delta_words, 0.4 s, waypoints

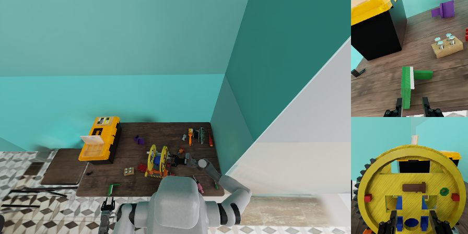R -63 1035 413, -99 -3 14, 14 0 99, 52. L -496 1126 155, -18 23 96, 94 33 10, 31. Camera 1192, -1 77 64, 100 1 0

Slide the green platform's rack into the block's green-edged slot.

R right 0 tipaway 0 open 1 L left 16 down 23 near 5 tipnear 1 ccw 1 tipleft 4 close 1
